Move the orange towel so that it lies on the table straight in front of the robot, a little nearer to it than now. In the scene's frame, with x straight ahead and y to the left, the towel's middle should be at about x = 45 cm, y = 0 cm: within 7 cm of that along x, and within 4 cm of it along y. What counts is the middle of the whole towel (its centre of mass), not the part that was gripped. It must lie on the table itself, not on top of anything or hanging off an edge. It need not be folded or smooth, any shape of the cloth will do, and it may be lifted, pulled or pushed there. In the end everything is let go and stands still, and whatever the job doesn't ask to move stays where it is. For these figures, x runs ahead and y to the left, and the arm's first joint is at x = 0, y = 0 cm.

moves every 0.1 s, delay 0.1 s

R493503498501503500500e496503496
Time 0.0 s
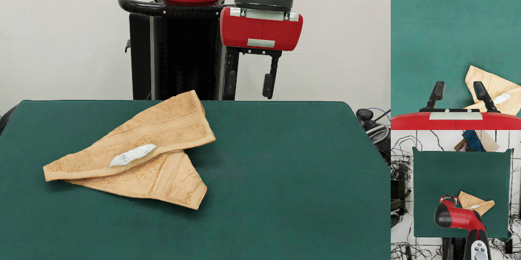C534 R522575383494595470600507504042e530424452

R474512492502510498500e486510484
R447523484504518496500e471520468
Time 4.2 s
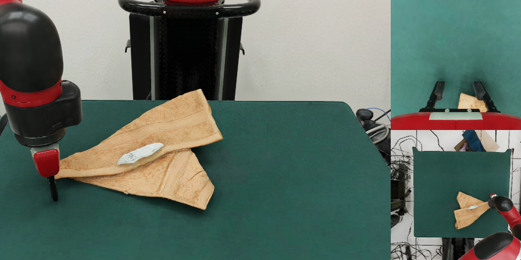C534 R444628392500600500539500408042e472468419

R514499503500504500500
R516499505500504499500
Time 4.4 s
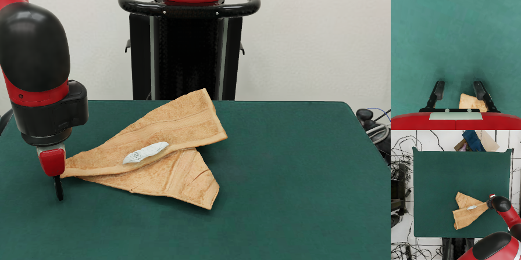C534 R446628393499600500537500407042e473468419

R515499504500504499500
R514499503500503500500
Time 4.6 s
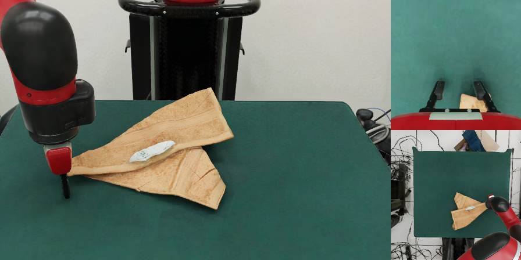C534 R449628394500600500534500406042e475467419

R512499502500503500500
R511499502
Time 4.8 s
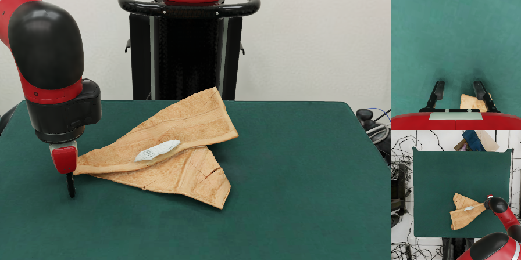C534 R451628395500600500531500405042e476467418

R509499502499502500500
R509499501499503500500
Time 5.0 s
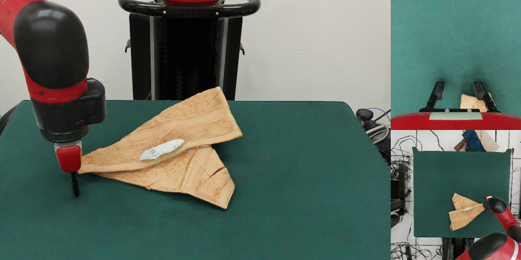C534 R452628395499600500530500405042e476466418

R509499502
R508499501500502500500
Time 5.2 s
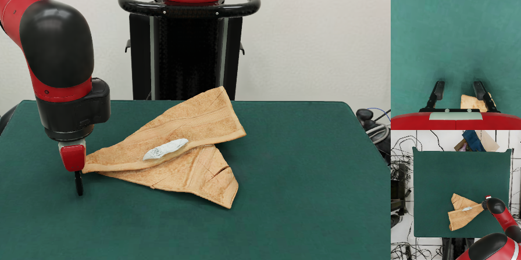C534 R454628396500600500528500404042e477466419

R508499501
R508499501500501500500
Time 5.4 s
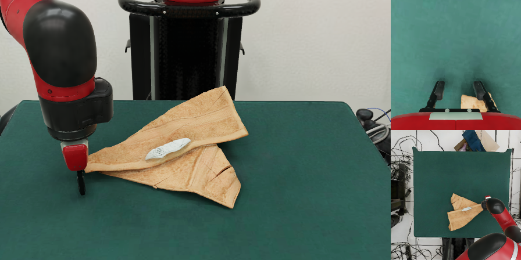C534 R455628396499600500527500404042e477466419

R506499501
R506499500500502499500
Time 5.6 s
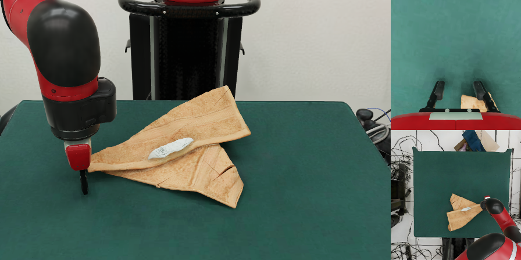C534 R456628397499600500526500403042e478465419

R506499500
R505499500
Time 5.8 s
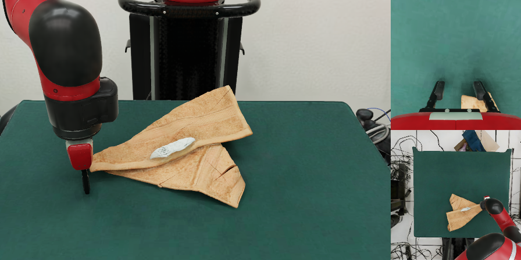C534 R457628397500600500525500403042e478465419

R505499501500501500500
R505499500
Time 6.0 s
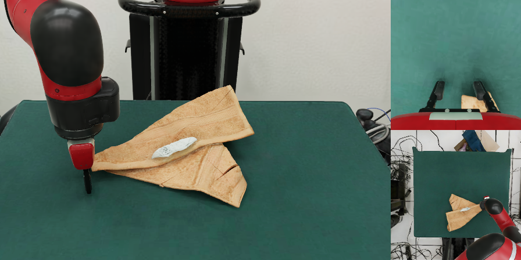C534 R457628397500600500524500403042e479465419

R506500500500501500500
R505499500
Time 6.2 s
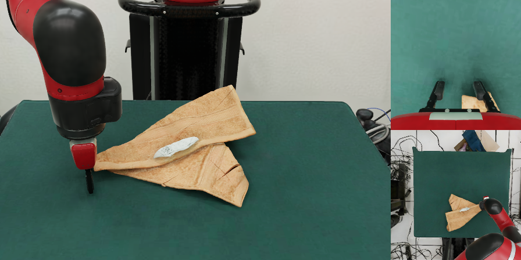C534 R458628397500600500523500403042e479465418

R505499501499501500500
R505499501
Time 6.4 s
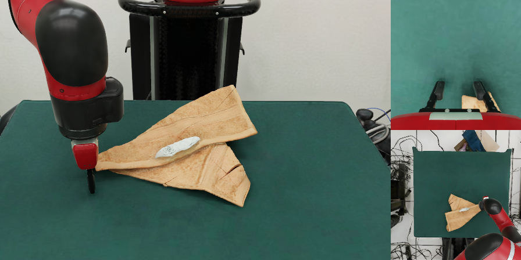C534 R459628397500600500523500403042e479465418

R505499501500502499500
R504499501
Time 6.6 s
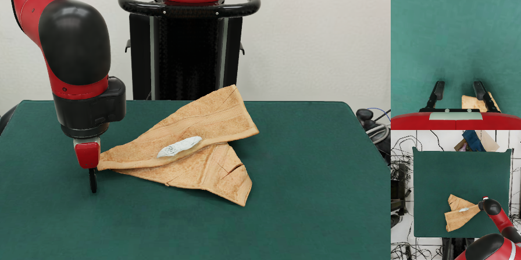C534 R459628398500600500522500402042e479464419

R503499500
R503499499
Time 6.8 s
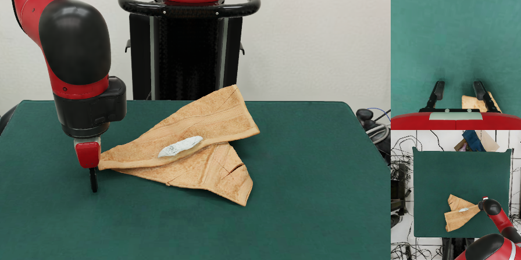C534 R460628398500600500521500402042e479464419

R502499499
R502499499
R502500499
R502500499
R502499499
R502499499
R502500499
R502500499
R502499499
R502499499
R502500499
R502500499
R502499499
R502499499
R502500499
R502500499
R502499499
R502499499
R502500499
R502500499
R502499499
R502499499
R496490497e504493502
R484466493e509476509
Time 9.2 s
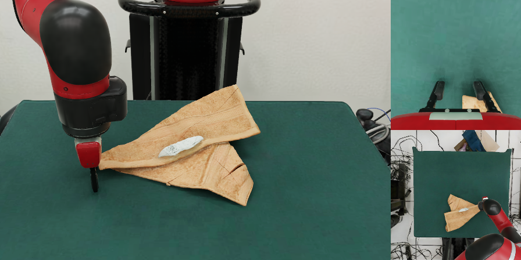C534 R460628398500600500521500402042e480463419

R469438490e514457519
R460421489e517448526
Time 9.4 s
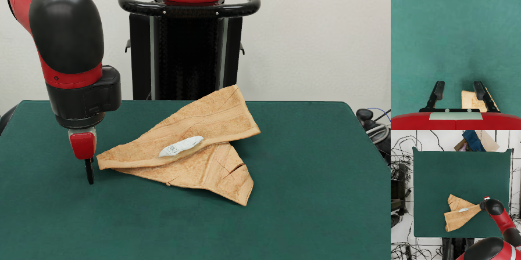C534 R457620398502600501521501402042e481458421

R463422491498500503500e517451527
R475444495e513466520
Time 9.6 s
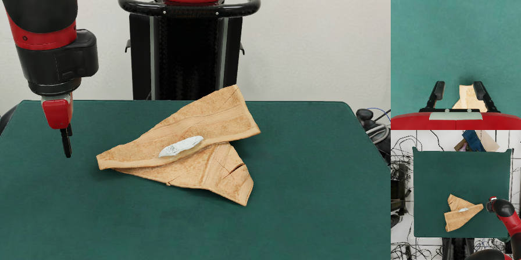C534 R450605396502600501521501402042e484449426

R489474497e506485510
R498493498
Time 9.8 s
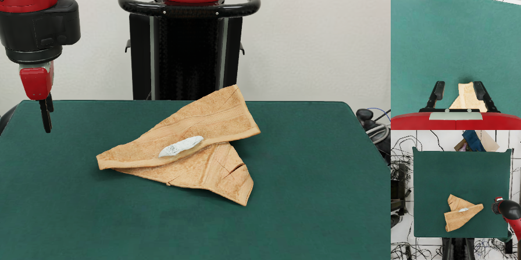C534 R445595395500600500520500402042e486443429

R502499499
R501499498
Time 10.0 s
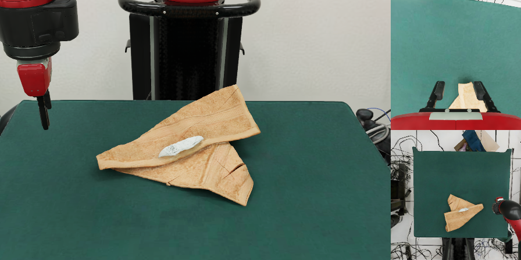C534 R445594396500600500521500402042e487442430

hold
hold
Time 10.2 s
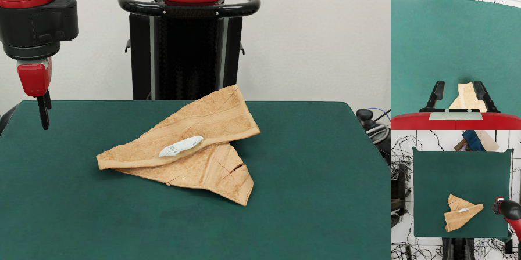C534 R445594395500600500521500402042e487442430

hold
hold
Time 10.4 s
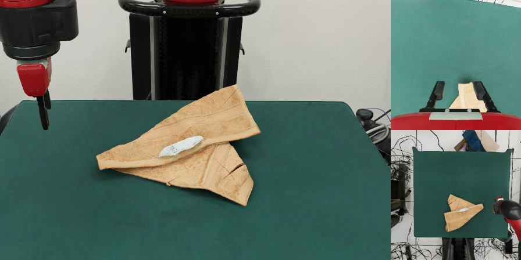C534 R445594395500600500521500402042e487442430

hold
hold
